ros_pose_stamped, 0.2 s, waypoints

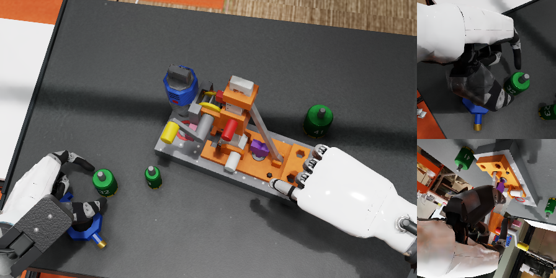R 313 -99 130, 32 56 -76, 14 77 62, 30, tips 11 82 183, 0 127 183, -11 82 116, -28 85 117, -46 87 119. L 312 165 49, 37 -60 -70, -84 -54 2, 46, tips 6 -72 186, -4 -136 182, -16 -84 118, -33 -83 117, -51 -87 118. Camera 93 -33 765, 40 6 -91, 14 -99 0
right_pose: {position: {x: 0.3132, y: -0.0987, z: 0.1301}, orientation: {x: 0.119, y: 0.932, z: 0.317, w: 0.133}}
right_gripper: {position: 0.0299}
right_thumb: {thumb_x: 0.0105, thumb_y: 0.0819, thumb_z: 0.1831}
right_index: {index_x: -0.0003, index_y: 0.1269, index_z: 0.1827}
right_middle: {middle_x: -0.0107, middle_y: 0.0822, middle_z: 0.1162}
right_ring: {ring_x: -0.0281, ring_y: 0.0846, ring_z: 0.1169}
right_little: {little_x: -0.0460, little_y: 0.0869, little_z: 0.1188}
left_pose: {position: {x: 0.3118, y: 0.1654, z: 0.0491}, orientation: {x: 0.812, y: -0.439, z: 0.332, w: 0.192}}
left_gripper: {position: 0.0462}
left_thumb: {thumb_x: 0.0058, thumb_y: -0.0717, thumb_z: 0.1861}
left_index: {index_x: -0.0039, index_y: -0.1355, index_z: 0.1822}
left_middle: {middle_x: -0.0157, middle_y: -0.0835, middle_z: 0.1181}
left_ring: {ring_x: -0.0330, ring_y: -0.0831, ring_z: 0.1166}
left_little: {little_x: -0.0508, little_y: -0.0867, little_z: 0.1177}

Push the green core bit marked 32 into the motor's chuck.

right_pose: {position: {x: 0.3133, y: -0.0987, z: 0.1301}, orientation: {x: 0.118, y: 0.932, z: 0.317, w: 0.134}}
right_gripper: {position: 0.0348}
right_thumb: {thumb_x: 0.0105, thumb_y: 0.0826, thumb_z: 0.1829}
right_index: {index_x: -0.0003, index_y: 0.1264, index_z: 0.1826}
left_pose: {position: {x: 0.3160, y: 0.1713, z: 0.0534}, orientation: {x: 0.812, y: -0.439, z: 0.337, w: 0.184}}
left_gripper: {position: 0.0533}
left_thumb: {thumb_x: 0.0058, thumb_y: -0.0721, thumb_z: 0.1860}
left_index: {index_x: -0.0040, index_y: -0.1352, index_z: 0.1821}
left_middle: {middle_x: -0.0156, middle_y: -0.0836, middle_z: 0.1179}
